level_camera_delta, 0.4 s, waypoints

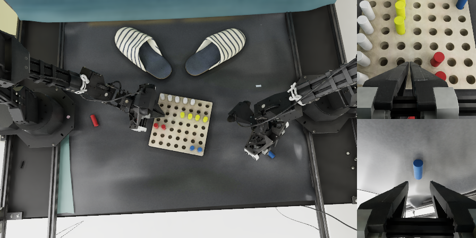R 292 831 91, 36 87 -35, 70 0 71, 28. L -60 839 203, 73 67 -14, -19 -1 -98, 0. Camera 875, 0 98 22, 100 0 0

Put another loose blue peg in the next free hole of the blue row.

R502534496498500499502 L499500500500500500500
